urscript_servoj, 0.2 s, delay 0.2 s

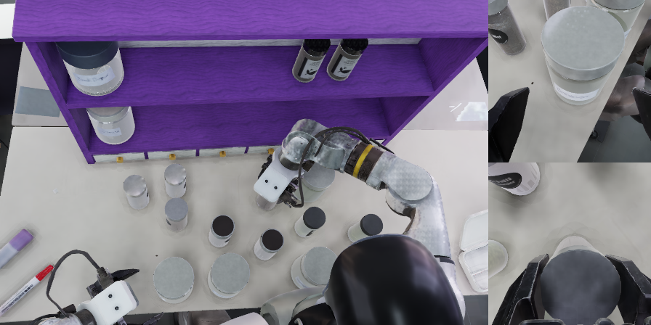R joints -92 -28 92 30 28 -8 73, 279 5 65, -23 20 -95, 68 73 -1, 42. L joints 54 58 35 -3 -41 -23 -79, 98 258 94, 38 -73 -57, -89 -46 0, 80. Camera 13 201 859, 38 -17 -91, -12 -98 13
servoj([-1.5970, -0.4903, 1.6091, 0.5250, 0.4891, -0.1382, 1.2697]) # right
rq_move(123) # right
servoj([0.9499, 1.0145, 0.6176, -0.0561, -0.7087, -0.3976, -1.3833]) # left
rq_move(4) # left

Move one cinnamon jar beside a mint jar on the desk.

servoj([-1.6416, -0.5262, 1.5953, 0.4685, 0.5197, -0.0862, 1.2892]) # right
rq_move(255) # right
servoj([0.9706, 1.0614, 0.5313, -0.1189, -0.6892, -0.4062, -1.2432]) # left
rq_move(0) # left
